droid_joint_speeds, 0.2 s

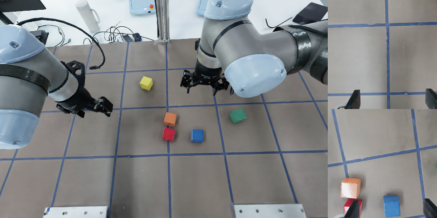R joints 102 -81 99 -110 -91 21, 501 -127 218, 0 -1 -100, -15 -99 1, 87. L joints -90 -84 -116 -69 90 1, 425 244 221, 0 0 -100, 1 -100 0, 88. Camera 223 -13 694, 41 4 -91, -2 -100 -5

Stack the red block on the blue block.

[0.35, 0.18, 0.31, -0.49, 0.00, 0.46, 0.00, 0.00, 0.00, 0.00, 0.00, 0.00, 0.00, 0.00]
